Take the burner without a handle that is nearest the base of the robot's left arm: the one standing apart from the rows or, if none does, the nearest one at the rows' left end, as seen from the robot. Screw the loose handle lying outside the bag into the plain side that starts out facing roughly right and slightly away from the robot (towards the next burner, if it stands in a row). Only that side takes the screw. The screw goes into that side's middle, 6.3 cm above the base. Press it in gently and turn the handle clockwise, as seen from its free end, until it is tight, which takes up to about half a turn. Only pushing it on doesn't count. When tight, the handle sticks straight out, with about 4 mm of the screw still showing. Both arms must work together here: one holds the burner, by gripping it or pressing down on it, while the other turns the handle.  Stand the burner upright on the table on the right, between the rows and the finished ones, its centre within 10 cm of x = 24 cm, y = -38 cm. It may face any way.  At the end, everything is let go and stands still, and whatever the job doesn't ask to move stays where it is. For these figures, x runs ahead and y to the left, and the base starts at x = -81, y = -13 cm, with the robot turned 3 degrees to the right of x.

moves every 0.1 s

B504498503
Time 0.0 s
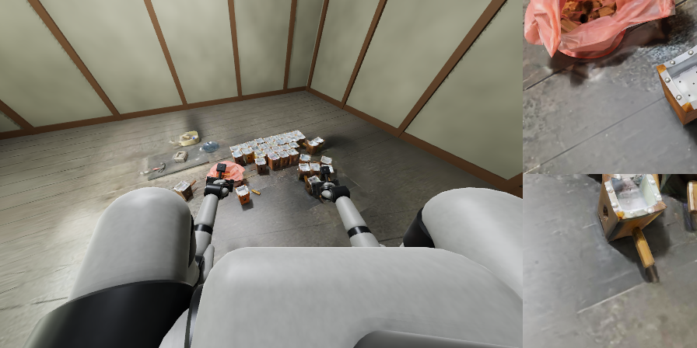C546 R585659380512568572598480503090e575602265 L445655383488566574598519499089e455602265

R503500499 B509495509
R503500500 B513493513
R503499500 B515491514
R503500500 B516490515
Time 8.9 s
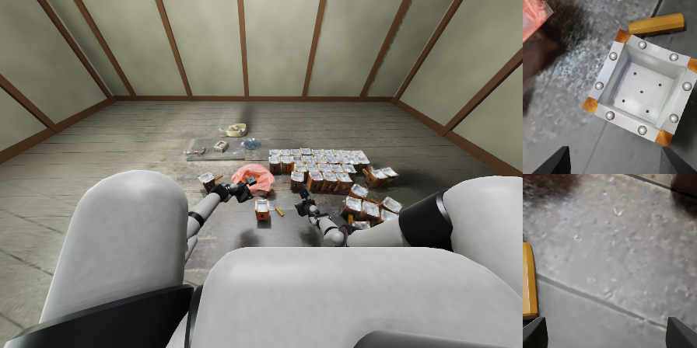C546 R557694373472565571591495540053e559597281 L486669370554577533543508410039e443590276

R492519496500496500500 L508511498498509500500
R493516497501496501500 L508508499499508500500
R490524494500495501500 L511513499499510501500
R494521495500496501500 L509512497499508500500
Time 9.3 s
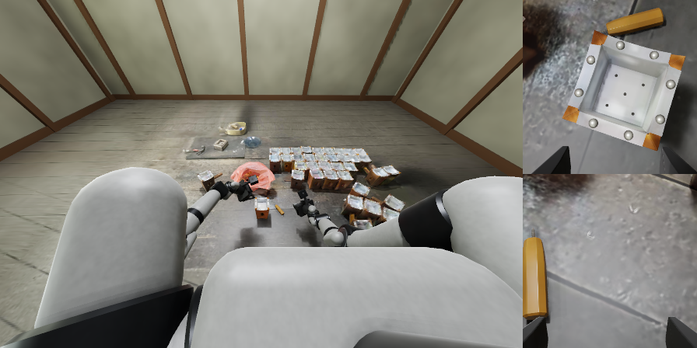C546 R555694372469564570590496543053e559597281 L488667369557578525534506406039e443588277

R496516496 L506507500500505500500
R493520495500497501500e495519499 L510512498499508500500
R493517496501496501500 L510508499499508500500
R492524494501495501500 L510511499499509500500
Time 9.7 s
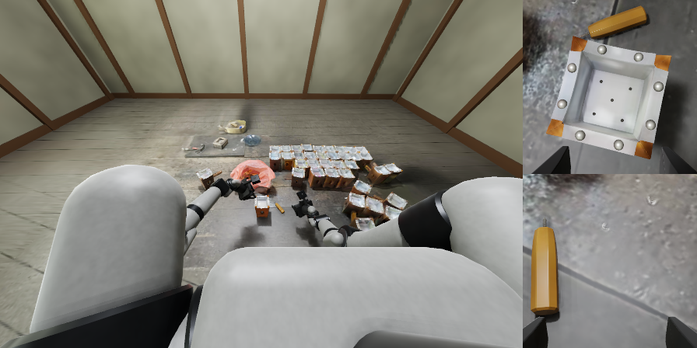C546 R552694371465563569588497547053e559597280 L491665368559579519525505403039e443586279

R493522496500496501500e496521500 L512512497498509500500
R493523497500496501500 L512513498499510500500
R491520497501496501500 L511512498499509500500
R490518497501496501500 L510511498499508500500
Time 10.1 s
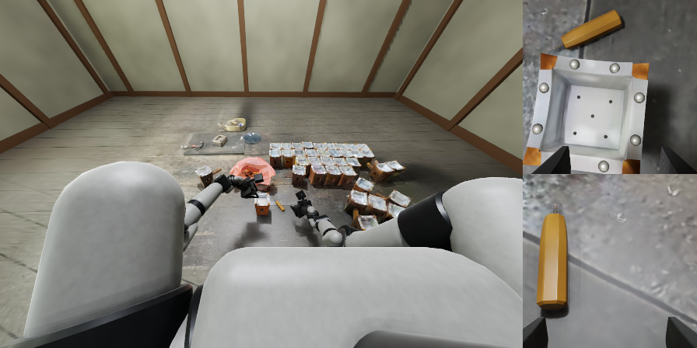C546 R550694371461562568586498551053e558597280 L495661366561579509511502401039e444584282

R492517495500496501500 L509509499499506500500
R494514496500497500500 L507507500499505500500
R495511496 L505506500500504500500
R496510496500498500500 L505505499500504500500
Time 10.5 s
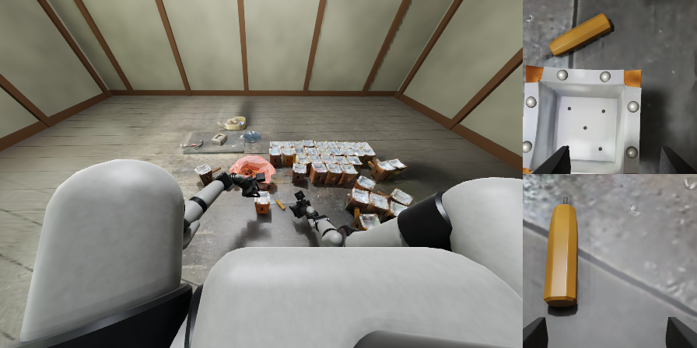C546 R548694370459562567585499553053e558597280 L497660366561579505506501400039e444583284

R495510497 L506505498499504500500
R495510497500497500500 L507505499499505500500
R495509497500497501500 L506504500500504500500
R497506497 L504502500
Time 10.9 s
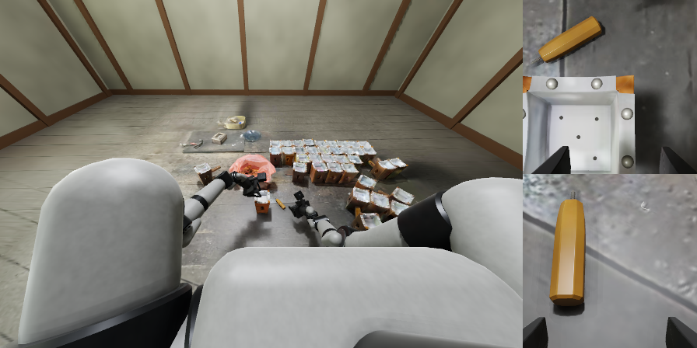C546 R547694370457561566584500554053e558597280 L499659365561579501502500400039e445582285

R499504498 L502501500
R499502498
R500502498
R500502498
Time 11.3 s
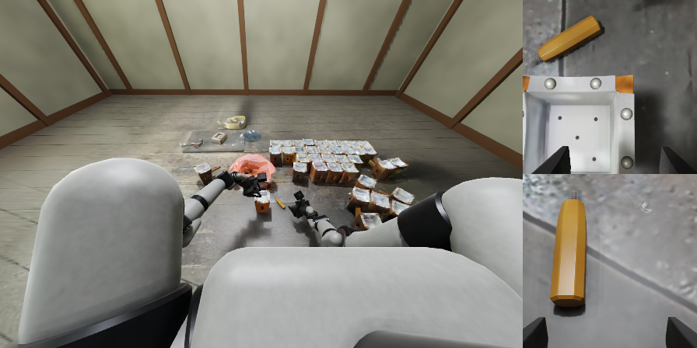C546 R547694370457561567584499555053e558597280 L499659365561579501502500400039e445582285

R500502498
R500502498
R500502498
R500502498
R499502498
R499502499
R499502499
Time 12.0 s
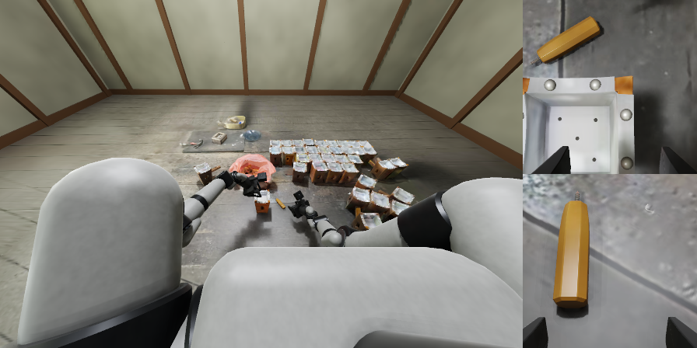C546 R546694370456561566583499555053e558597280 L499659365561579501501500400039e445582285

R500502499
R501502499
R501502499
R501502499
R501502499
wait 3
R491504504 L502510498501500503500
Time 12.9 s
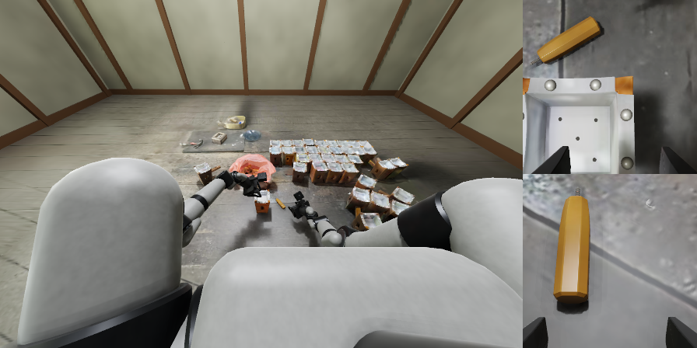C546 R546694370456561566583499556053e557598280 L500659365561579500500500400039e445583285

R480508508 L504519496502500506500
R473514515 L504530495503498508500
R475517518 L502534496504497507500
R480516519 L500533496503498507500
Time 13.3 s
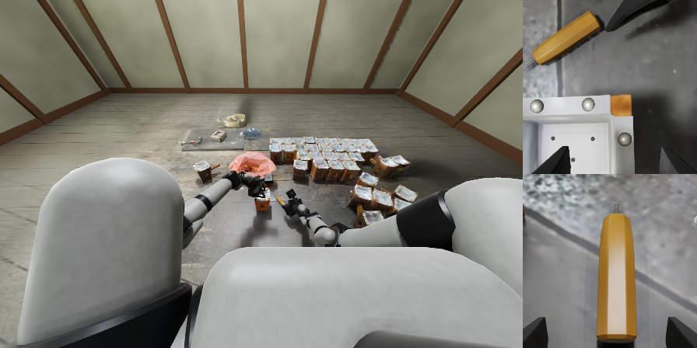C546 R535692372455561565582501557053e553596282 L504659364554584504499505400039e445582284

R492511515 L495527496501497505500
R498513511 L496524497500498502500
R499513510 L496521499500498502500
R498512511 L496521500
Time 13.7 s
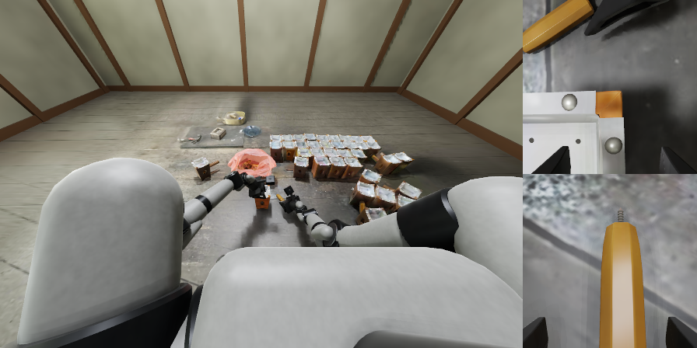C546 R533690376455561565583501556053e552595283 L505659363551586505500506400039e444582284

R499510511 L497519499
R500508509 L496516500
R501505507 L496512500
R501504507 L496511500
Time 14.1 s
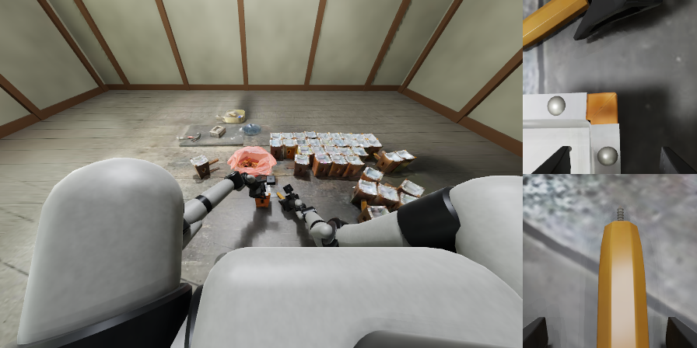C546 R532689377455561565583501556053e551595284 L505659363551586505500506400039e444582284

R500504507 L496511499
R500504507 L496512499
R500505507 L496513500
R501503506 L496510500
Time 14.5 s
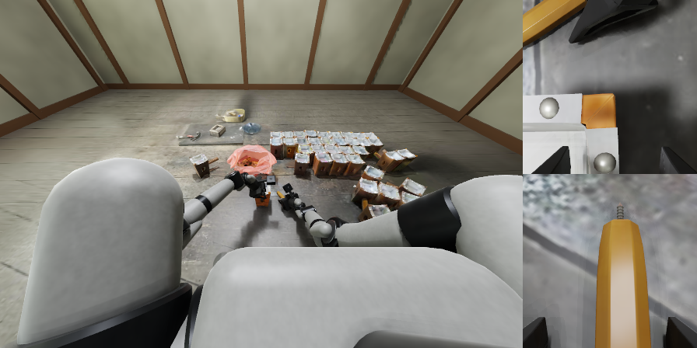C546 R531688378455561565583501556053e551594285 L505659363551586505499506400039e444582284

R501500506 L496508500
R502498505 L496505500
R502498505 L496504500
R503498505 L496504500
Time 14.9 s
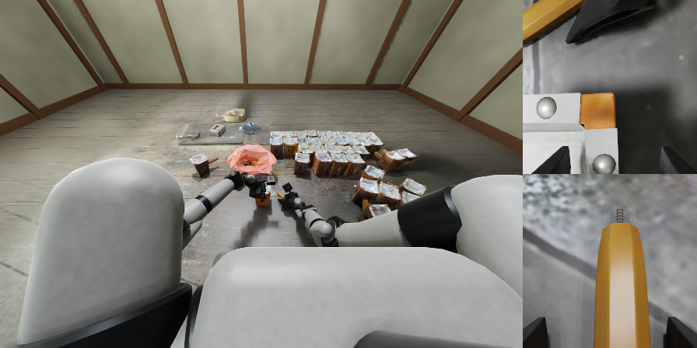C546 R531687379455561565583501556053e551594285 L505659363551586505499506400039e444582284

R503498504 L496504500
R503499504 L496504500
R503498504 L497504500
R503499504 L497503499
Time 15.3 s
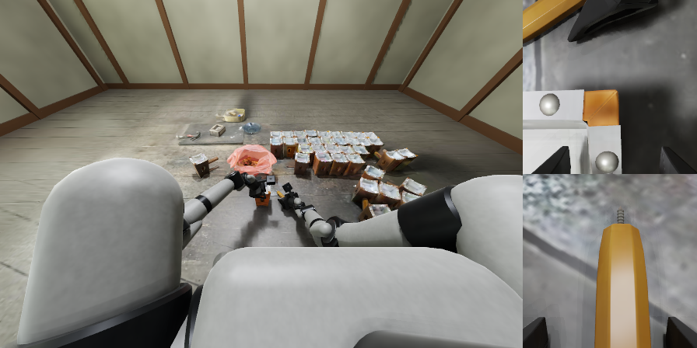C546 R531687379455561565583501556053e551594285 L505659363551586505500506400039e444582284

R503498504 L498502499
R503499504 L498503500
R503499504 L499502500
R503500503
R504500503
R503500502
R503500502
R503500502
R504500502
R503500503
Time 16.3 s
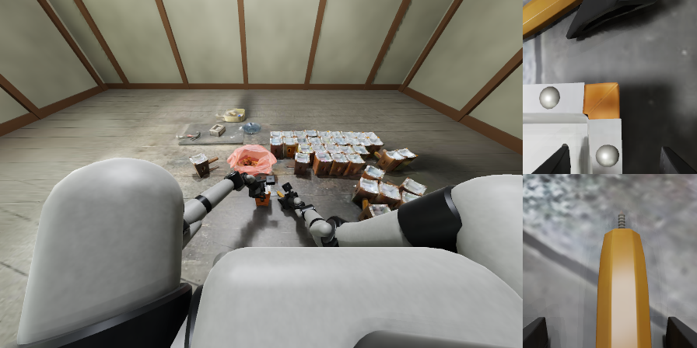C546 R530687379455561565582500557053e551594285 L504659363550586506501506400039e444582284

R502499503
R503499503
R503499503
R504499503
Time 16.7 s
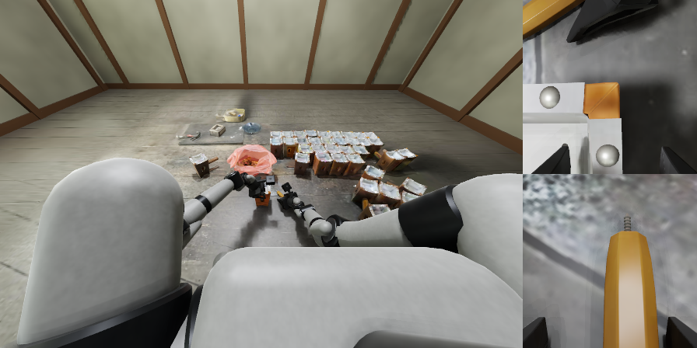C546 R530687379455561565582501557053e551593286 L504659363550586506501506400039e444582284

R505499503e498503497
R505498504e497504495
R508501502e494502498
R509506498e494499501
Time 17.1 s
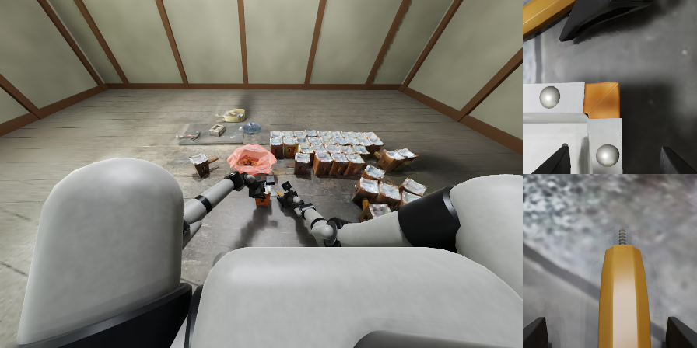C546 R530686380455560566583500556053e552594285 L504659363550586506501506400039e444582284

R504504499e494499502
R501501501e494498502
R498499502
hold
